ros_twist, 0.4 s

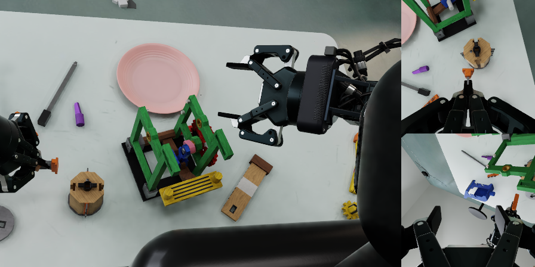R 339 -41 325, 50 59 -63, -84 18 -51, 72. L 308 233 137, 7 -49 -87, -98 14 -16, 2. Camera 3 203 857, 42 -30 -85, -15 -95 27

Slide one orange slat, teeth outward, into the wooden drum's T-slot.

right_twist: {linear: {x: 0.000, y: 0.000, z: 0.000}, angular: {x: 0.00, y: 0.00, z: 0.00}}
right_gripper: {position: 0.072}
left_twist: {linear: {x: -0.029, y: -0.049, z: -0.014}, angular: {x: -0.03, y: 0.26, z: 0.16}}
left_gripper: {position: 0.000}
